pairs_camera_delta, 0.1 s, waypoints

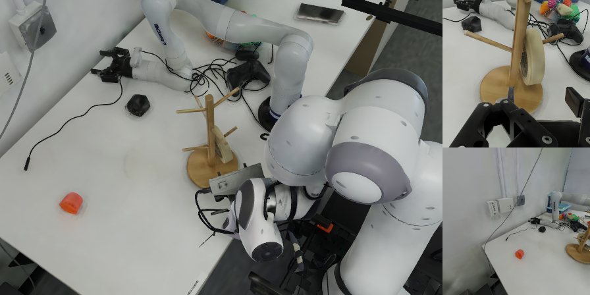R 31 66 1287, -20 -47 86, 95 -30 6, 70. Camera 1261, 0 -54 -84

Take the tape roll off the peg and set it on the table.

position x=+1 y=-7 z=+6 rotation rx=+0.0 ry=-0.6 rz=+1.5 grip=+1
